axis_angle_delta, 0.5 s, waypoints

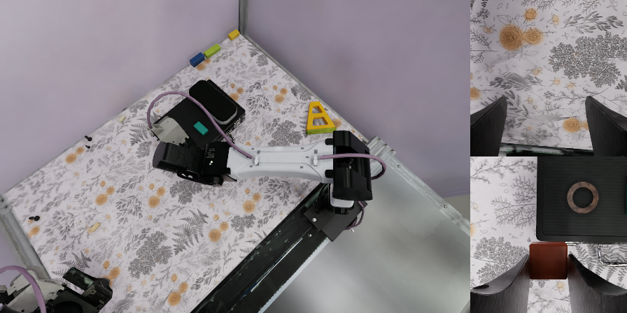R 404 -32 140, 72 4 -70, 7 -100 2, 31. L 265 333 198, 54 6 -84, 10 -99 -1, 70. Camera 152 -10 765, 24 -20 -95, -66 -75 0

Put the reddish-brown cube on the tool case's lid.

right position: 11.9 -2.9 -0.9; rotation: 0.18 0.50 0.84 3.0; gripper: 0.0
left position: 0.0 0.0 0.0; rotation: 0.83 0.08 0.55 0.1; gripper: 7.0
